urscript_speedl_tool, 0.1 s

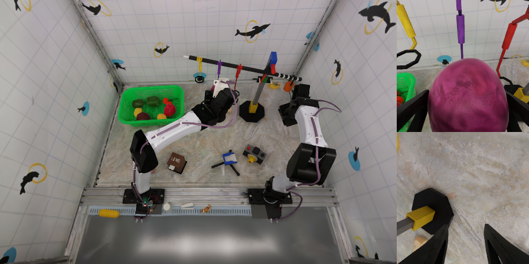R 397 778 521, 11 91 41, 28 36 -89, 37. L 68 638 573, 9 34 94, 99 5 -11, 72. Camera 945, -3 87 50, 100 4 0

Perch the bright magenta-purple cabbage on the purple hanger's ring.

speedl(in_tool([0.000, 0.000, 0.000, 0.00, 0.00, 0.00]), a=5) # right
rq_move(159) # right
speedl(in_tool([-0.002, 0.005, 0.073, -0.02, 0.03, 0.01]), a=5) # left
rq_move(76) # left
